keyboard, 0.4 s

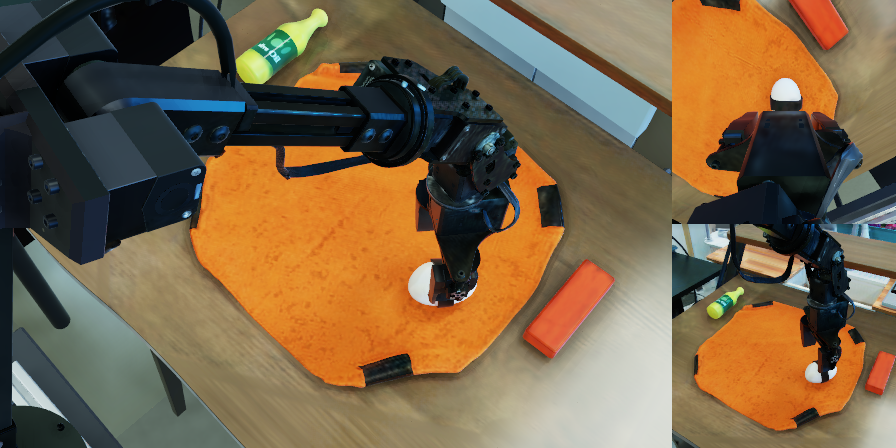R 79 563 302, 1 100 -1, 12 -1 -99, 56. Camera 629, 0 86 50, 100 0 0

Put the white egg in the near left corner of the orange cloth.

> d4 f24 s2
